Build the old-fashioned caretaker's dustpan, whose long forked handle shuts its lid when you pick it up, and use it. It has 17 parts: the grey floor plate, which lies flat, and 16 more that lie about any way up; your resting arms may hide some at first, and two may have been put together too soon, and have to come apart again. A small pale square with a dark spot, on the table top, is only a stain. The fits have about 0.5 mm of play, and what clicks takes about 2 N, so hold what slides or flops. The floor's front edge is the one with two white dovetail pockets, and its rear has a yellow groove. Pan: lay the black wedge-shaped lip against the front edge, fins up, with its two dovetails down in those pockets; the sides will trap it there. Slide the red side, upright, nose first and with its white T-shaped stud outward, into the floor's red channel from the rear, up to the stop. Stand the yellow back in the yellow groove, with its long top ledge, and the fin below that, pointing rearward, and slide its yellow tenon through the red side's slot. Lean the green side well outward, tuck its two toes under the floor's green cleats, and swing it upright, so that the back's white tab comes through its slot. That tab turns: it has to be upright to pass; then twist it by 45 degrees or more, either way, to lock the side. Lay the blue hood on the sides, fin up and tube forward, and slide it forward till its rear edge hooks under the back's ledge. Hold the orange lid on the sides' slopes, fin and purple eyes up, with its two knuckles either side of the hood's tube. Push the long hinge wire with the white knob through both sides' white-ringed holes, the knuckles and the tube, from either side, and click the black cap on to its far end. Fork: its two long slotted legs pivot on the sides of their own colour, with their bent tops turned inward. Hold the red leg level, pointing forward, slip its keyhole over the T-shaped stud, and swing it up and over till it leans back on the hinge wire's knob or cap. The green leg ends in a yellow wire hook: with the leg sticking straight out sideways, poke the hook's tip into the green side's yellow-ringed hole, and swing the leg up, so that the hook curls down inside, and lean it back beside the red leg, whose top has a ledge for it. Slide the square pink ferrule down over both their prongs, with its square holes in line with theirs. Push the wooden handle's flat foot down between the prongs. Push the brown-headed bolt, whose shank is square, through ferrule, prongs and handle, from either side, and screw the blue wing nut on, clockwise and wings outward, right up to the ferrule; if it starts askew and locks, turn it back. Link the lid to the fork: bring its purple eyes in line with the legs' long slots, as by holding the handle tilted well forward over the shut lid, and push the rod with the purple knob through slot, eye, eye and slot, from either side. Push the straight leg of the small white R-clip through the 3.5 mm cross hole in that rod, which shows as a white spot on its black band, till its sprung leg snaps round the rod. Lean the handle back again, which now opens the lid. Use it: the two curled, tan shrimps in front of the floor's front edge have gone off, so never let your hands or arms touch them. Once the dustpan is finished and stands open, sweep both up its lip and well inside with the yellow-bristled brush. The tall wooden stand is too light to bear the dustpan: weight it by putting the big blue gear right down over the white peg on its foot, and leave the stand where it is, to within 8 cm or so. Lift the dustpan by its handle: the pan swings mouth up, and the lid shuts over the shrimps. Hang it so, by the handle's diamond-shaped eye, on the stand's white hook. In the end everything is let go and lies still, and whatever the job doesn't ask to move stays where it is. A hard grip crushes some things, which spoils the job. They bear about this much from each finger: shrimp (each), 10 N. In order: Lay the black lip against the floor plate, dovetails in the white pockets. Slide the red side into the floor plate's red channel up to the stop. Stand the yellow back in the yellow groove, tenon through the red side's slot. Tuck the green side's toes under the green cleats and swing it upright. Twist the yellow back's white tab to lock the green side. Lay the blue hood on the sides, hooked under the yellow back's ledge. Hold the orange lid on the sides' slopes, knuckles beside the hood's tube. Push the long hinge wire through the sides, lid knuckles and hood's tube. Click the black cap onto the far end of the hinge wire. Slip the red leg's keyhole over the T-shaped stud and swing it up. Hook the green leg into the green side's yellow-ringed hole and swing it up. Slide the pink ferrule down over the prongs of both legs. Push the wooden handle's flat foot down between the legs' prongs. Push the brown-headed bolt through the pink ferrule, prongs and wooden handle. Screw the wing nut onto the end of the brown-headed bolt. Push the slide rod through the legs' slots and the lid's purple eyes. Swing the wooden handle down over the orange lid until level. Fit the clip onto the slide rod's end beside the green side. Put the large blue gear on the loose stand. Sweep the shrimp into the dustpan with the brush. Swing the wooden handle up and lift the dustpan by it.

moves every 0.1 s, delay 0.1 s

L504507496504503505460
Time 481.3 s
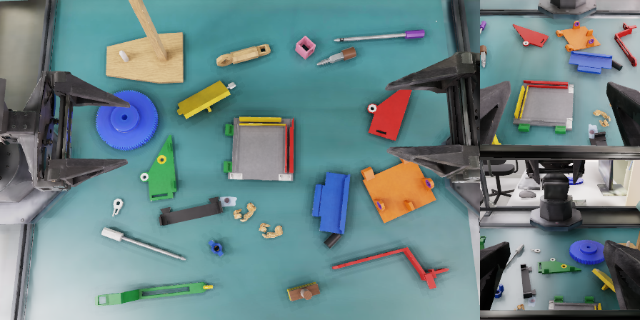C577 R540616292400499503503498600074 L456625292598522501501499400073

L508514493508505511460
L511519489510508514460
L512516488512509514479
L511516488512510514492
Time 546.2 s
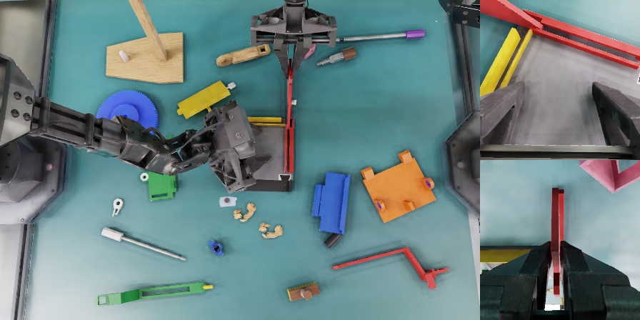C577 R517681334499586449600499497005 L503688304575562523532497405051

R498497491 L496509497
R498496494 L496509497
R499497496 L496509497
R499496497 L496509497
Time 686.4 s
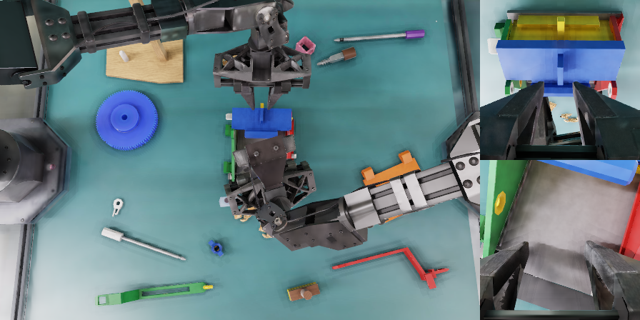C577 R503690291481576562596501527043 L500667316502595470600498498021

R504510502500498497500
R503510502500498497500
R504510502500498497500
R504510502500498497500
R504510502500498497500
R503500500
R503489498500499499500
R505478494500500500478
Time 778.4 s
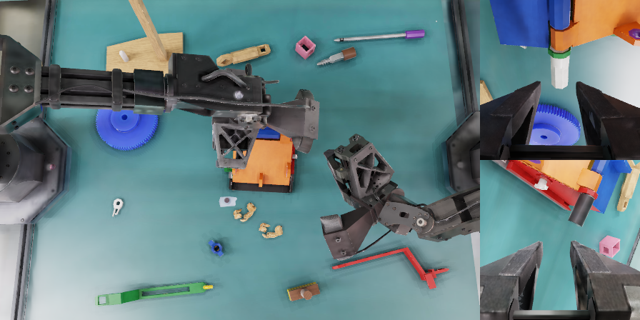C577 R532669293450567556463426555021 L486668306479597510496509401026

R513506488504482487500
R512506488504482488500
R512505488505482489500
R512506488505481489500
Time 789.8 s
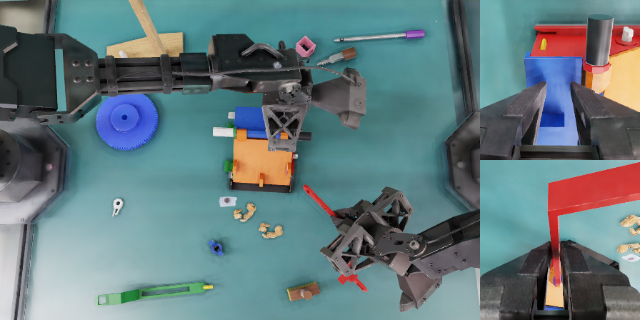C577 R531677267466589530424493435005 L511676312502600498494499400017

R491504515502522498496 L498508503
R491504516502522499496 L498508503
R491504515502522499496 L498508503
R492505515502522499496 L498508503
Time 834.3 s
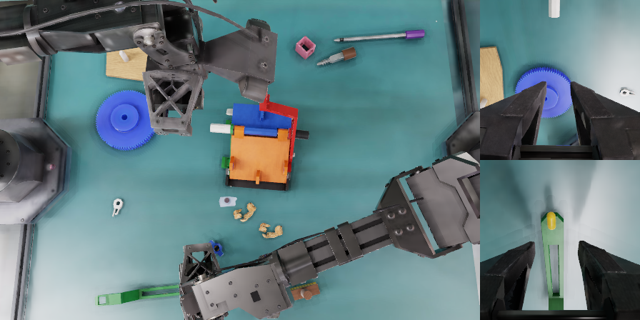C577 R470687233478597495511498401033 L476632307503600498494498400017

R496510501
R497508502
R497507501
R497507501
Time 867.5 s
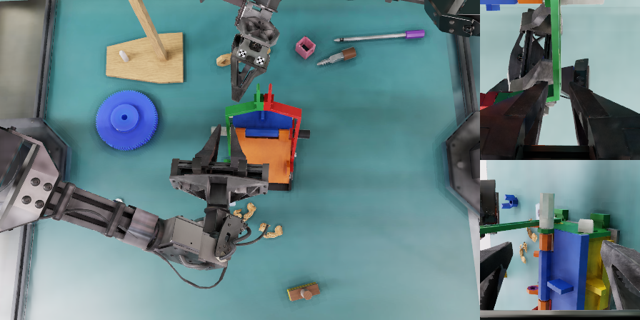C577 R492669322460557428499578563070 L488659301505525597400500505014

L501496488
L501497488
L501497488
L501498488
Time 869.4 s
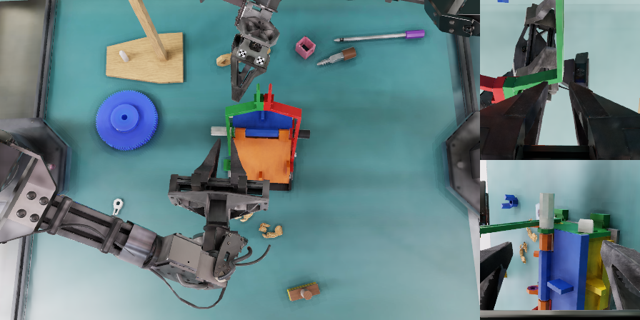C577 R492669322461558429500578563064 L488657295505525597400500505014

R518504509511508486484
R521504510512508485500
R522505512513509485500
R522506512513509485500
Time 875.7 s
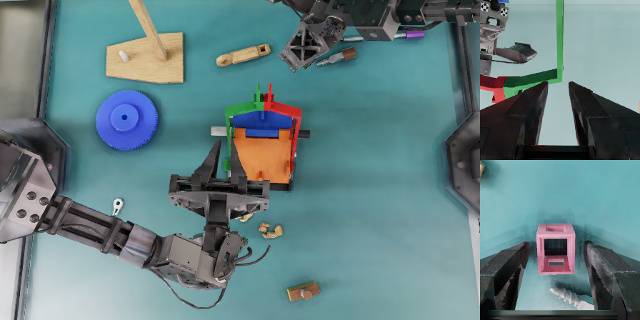C577 R527690353487597522573495568042 L488657295505525597400500505014

R498498502
R498498502
R498498502
R498498502
R499498502
R499498502
R499498502
R499499501
R499499501
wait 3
R499499500500501500460
R500499500500501500460
R501500500500500500473
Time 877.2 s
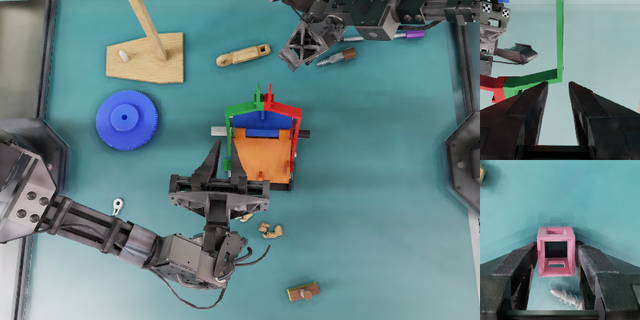C577 R527690353486596523574495567026 L488657295505525597400500505014

R500500500500500500476
R500500500500500500476
R500500500500500500476
R500492500
R500483500
R500475501
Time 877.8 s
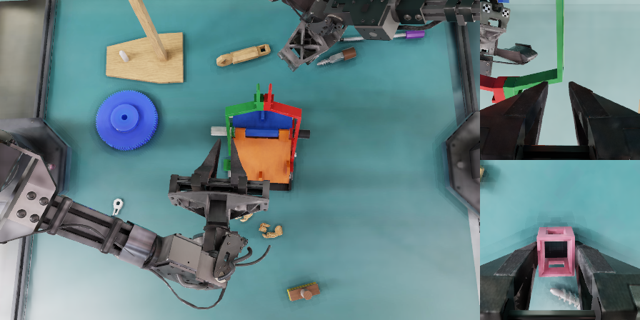C577 R527689353487597522574494567025 L488657295505525597400500505014

R498469501
R498477501
R498486501
R498491501
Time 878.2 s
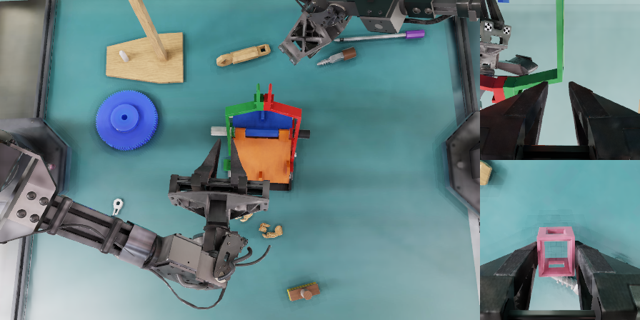C577 R528683353488597522574494567025 L488657295505525597400500505014

R498492501
R499495501
R499497500
hold
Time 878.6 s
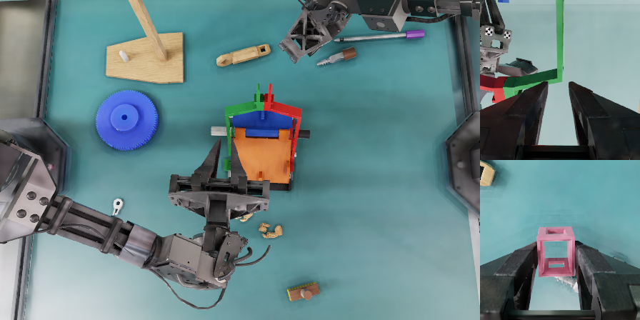C577 R527681353487597522574495567025 L488657295505525597400500505014

hold
hold
hold
R496487496499497499490 L500496501498503507540
R491472492498495500490 L500492502495506513540
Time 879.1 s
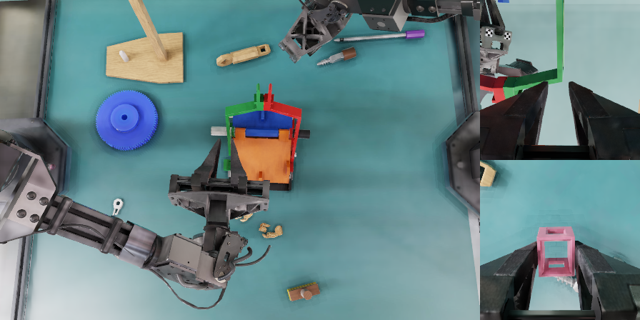C577 R527681353487597522574495567025 L488657295505525597400499505021

R486464486496493500490 L500489503494507513540
R483463482495492501490 L500488504494506511523
R482465481494492501490 L499489505494505510511
R486475486495494501490 L498492505496503508500
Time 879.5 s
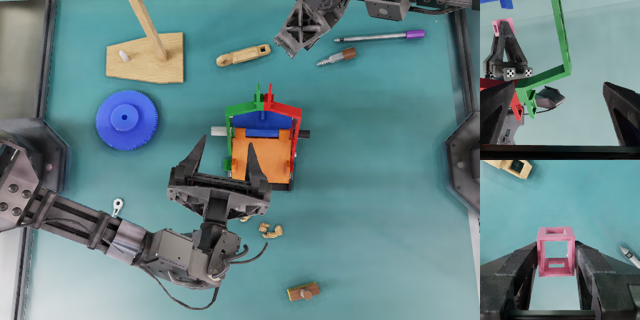C577 R523669349485597517567498574025 L489655294509533594402484515068

R487476484495493501490 L498492505496504508500
R485473481494490501490 L498491505496506509500
R482467477493488502490 L499490505495507510500
R486476482495492502490 L498492504496504507500
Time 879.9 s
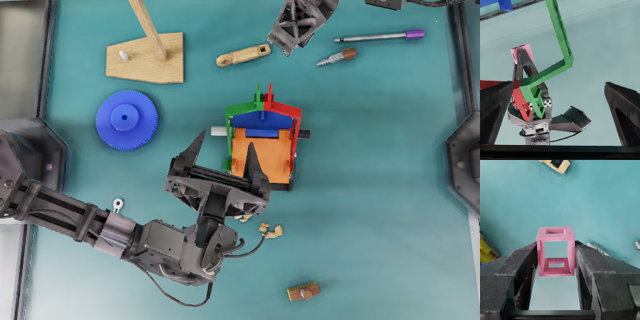C577 R518660344482598508559504581025 L489653295511538592406474522070

R488477481495491502490 L498492504496505507500
R487474478494488502490 L498490504496507510500
R486472475494487503490 L499489504496508510500
R485471472493486503490 L499488504496509510500
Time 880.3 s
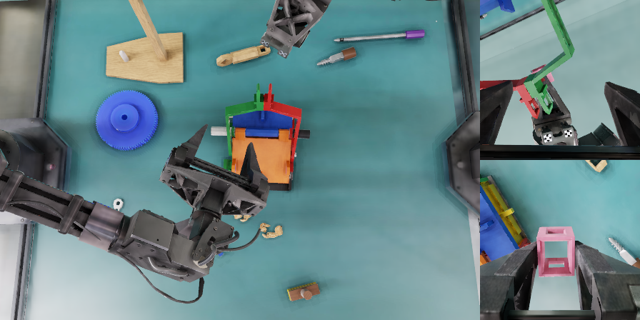C577 R514651338480598500548510587025 L489650295514544589412465531070

R486471470493485504490 L498488504496510511500
R488475474494487503490 L498489504496509510500
R489478473494486504490 L498489504496510510500
R489477470493483505490 L498488504496513512500
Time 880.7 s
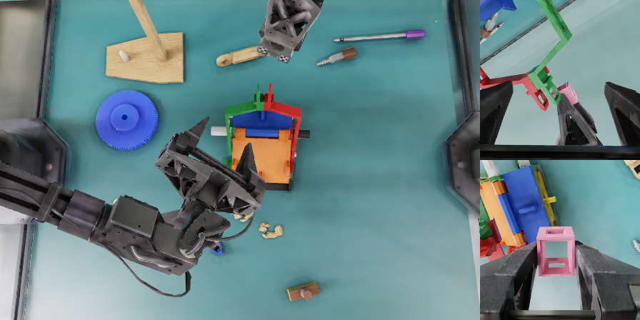C577 R509642329476597489532518593025 L489646295518550585421456543070

R491483476494487503490 L498491504497509508500
R491488474494486503490 L498490503498510508500
R490493469494483504490 L498488502498514511500
R492499477495488503490 L498484502498517512500
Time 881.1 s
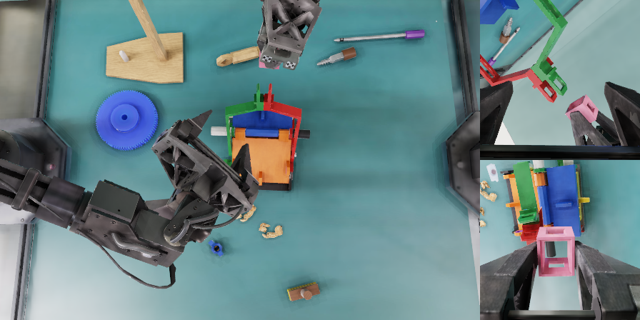C577 R506635321474594479513525596025 L489642295524555580434448555070

R494503486496495501490 L497483502498517511500
R497505495 L497483502499518511500
R498506498 L497483501499519510500
R498506499 L497484501500518508500
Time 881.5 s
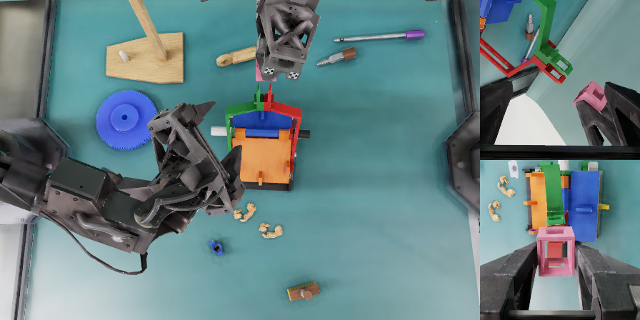C577 R505634317473593475505528596025 L488635294534561571460441570070

R498506499 L497487502501515507500
R499505499 L498490502501513506500
R499503500 L498495502500507504500
R500502500 L498497502501506503500
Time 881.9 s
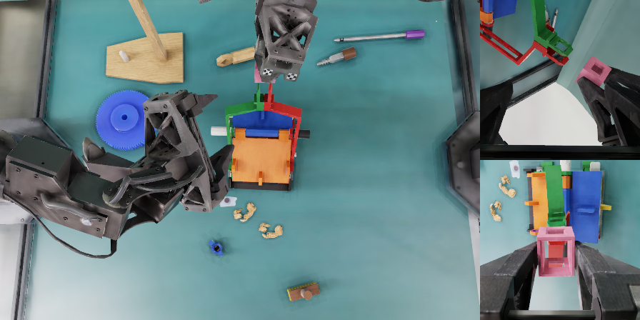C577 R505635317474593474505529596025 L487630294540563566474438574070

L498496502501507503500
L498495501502509504500
L498495502502508504500
L498495501501507503500
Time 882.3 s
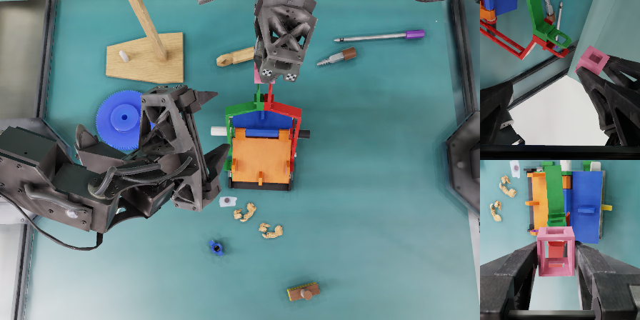C577 R505635316474593473505529596025 L486628294544564563483437575070

L499498502501505502500
L499501502
L500503502
L500503502
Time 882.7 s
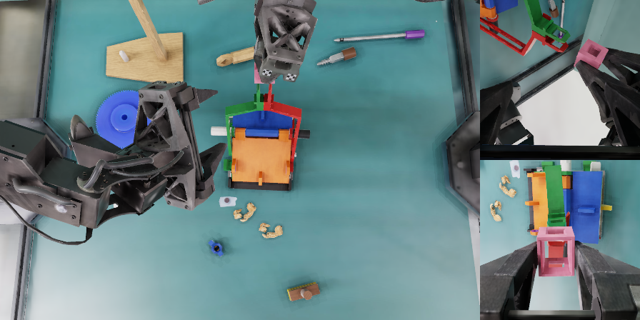C577 R505635316474593473505529596025 L486626294546564562487436576070

L500503502
L500503502
L500502502
L500502502
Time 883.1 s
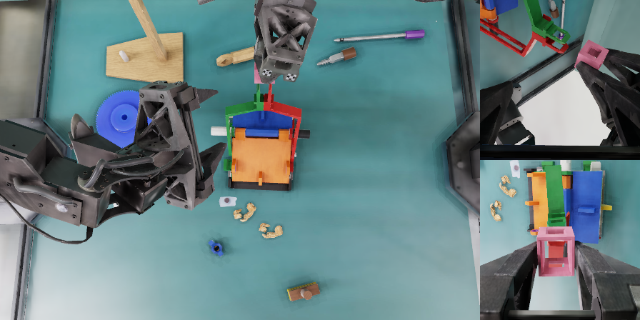C577 R505635316474593473505529596025 L486627294546564562488436576070

hold
hold
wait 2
R500503499501499500490
R500506499
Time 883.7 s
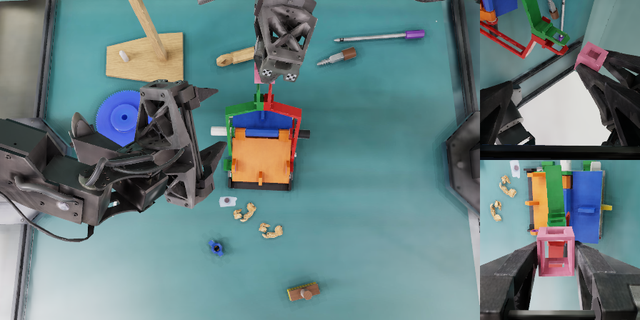C577 R504635317474593473505529596025 L486627295546564562489435575070

R500509498502499500490
R501510497
R501509496
R501509494
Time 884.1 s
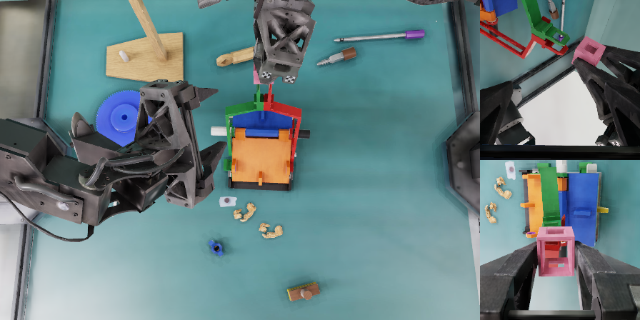C577 R504637317473593475505528596025 L486627295546564562489435575070

R501506495
R501504496
R501502496
R501502496
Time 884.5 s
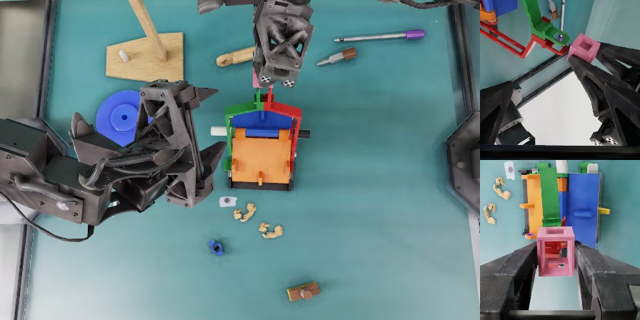C577 R504639316474593475504527596025 L486627295546564562489435575070

R502502496
R502502498
hold
hold
R500498499
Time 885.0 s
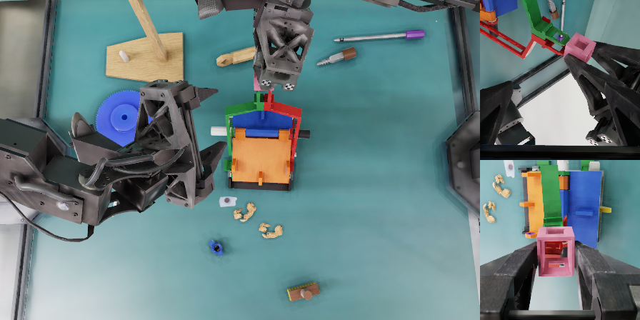C577 R504639316474593475504527596025 L486627295546564562489435575070

R500498500
R500498500
R500498500
R500498500
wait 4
R500501499
R500503498
R500504497
R500506497
R500505497
R500505497
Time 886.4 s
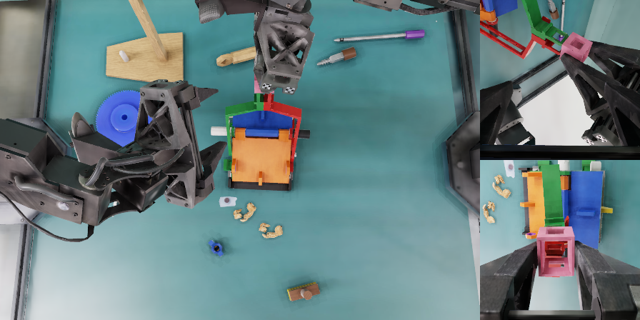C577 R504641315474593475504527596025 L486627295546564562489435575070

R500503498
hold
hold
hold
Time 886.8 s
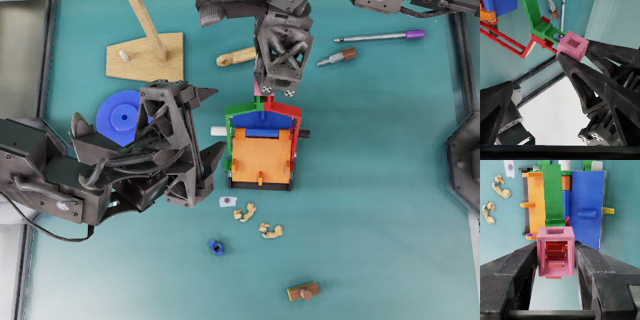C577 R504641314474593475504527596025 L486627295546564562489435575070

R500504498500499500490
R500508497
R500510497
R500511497
R500508498
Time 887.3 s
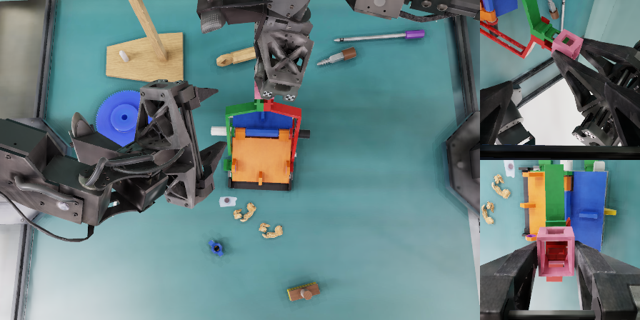C577 R504644313474593475503527596025 L486627295546564562489435575070

R500508499
R500509499
R500508498
R500507499
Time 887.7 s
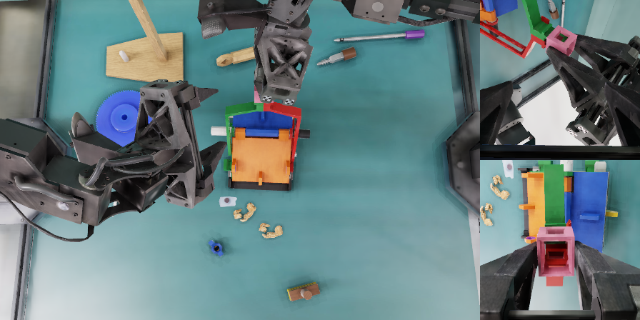C577 R504645313474593475503527596025 L486627295546564562489435575070

R500504500
R500504500
R500503500
R500503500
R500503500
R500502500
R500502500
R500502500
R500502500
R500502500
R500502500
R500502500
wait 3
R500501500500499500518
R500501500500499500518
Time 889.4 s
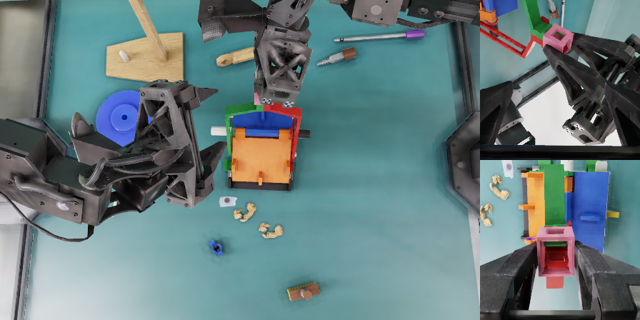C577 R504646313474593475503527596027 L486627295546564562489435575070

R500501500500499500515
hold
hold
hold
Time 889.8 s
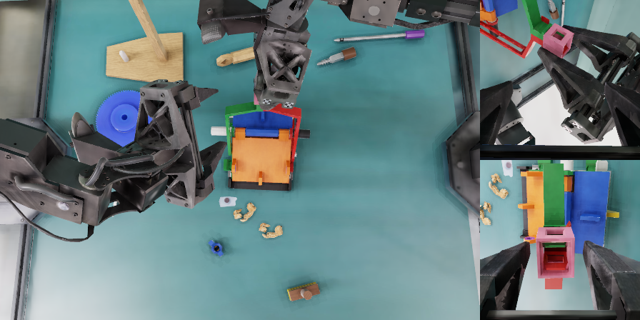C577 R504647313475593474503527596042 L486627295546564562489435575070

hold
R502491503
R504484505
R505475508
R505468510501502502500
R503472510501502503500
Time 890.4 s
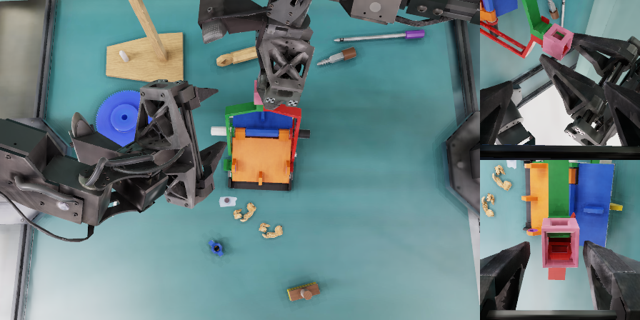C577 R506644312478594473502528596042 L486627295546564562489435575070

R501480508501502503500
R499486506501502503500
R499487505501502503500
R499487505502502503500
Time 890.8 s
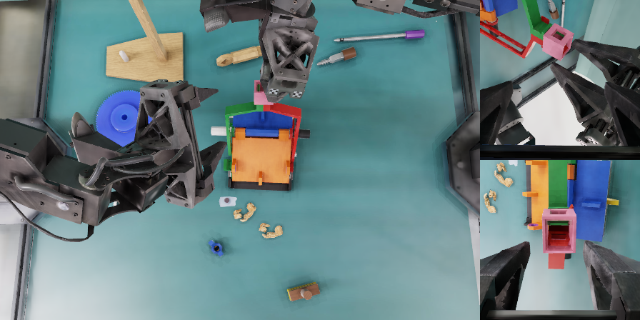C577 R507641313477594473502528596042 L486627295546564562489435575070

R499488505501502503500
R499491504501502502500
R499494502
R500497501
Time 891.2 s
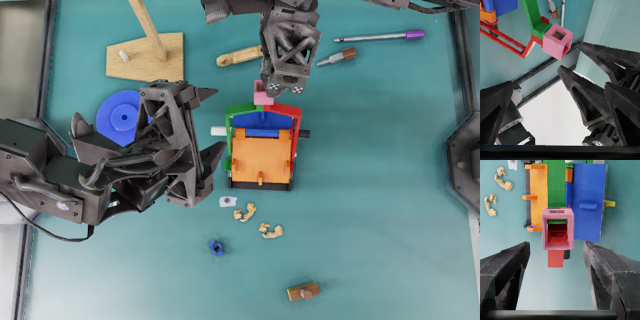C577 R506639315475593474503527596042 L486627295546564562489435575070

hold
hold
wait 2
L499503503495495498500
L497507508490489495500
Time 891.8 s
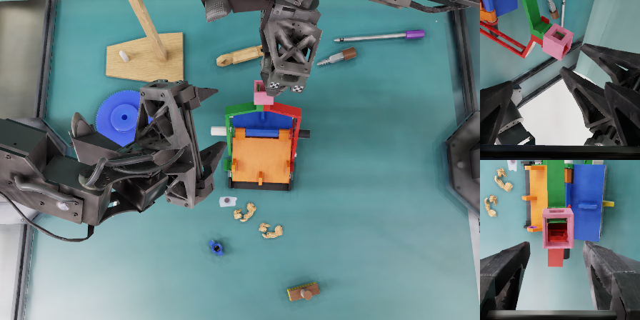C577 R507638315475593475503527596042 L486627295546564561488436576070

L497510513487485493500
L497511514487484493500
L496512514487484493500
L495514513486483493500
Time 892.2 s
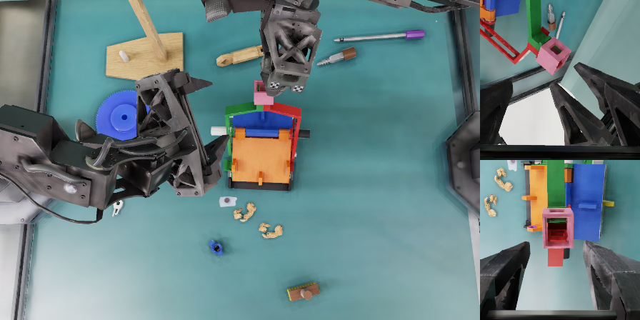C577 R507638315475593475503527596042 L485630298541569559470449580070

L495513513486483493500
L496513513487483493500
L495514513487483493500
L496514512487483493500
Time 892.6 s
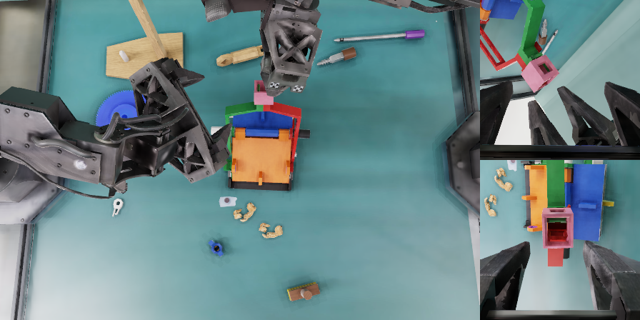C577 R507638315475593475503527596042 L484633303536575556449466579070

L495514512487482493500
L496514512487482493500
L496514511487482494500
L496515511487482494500
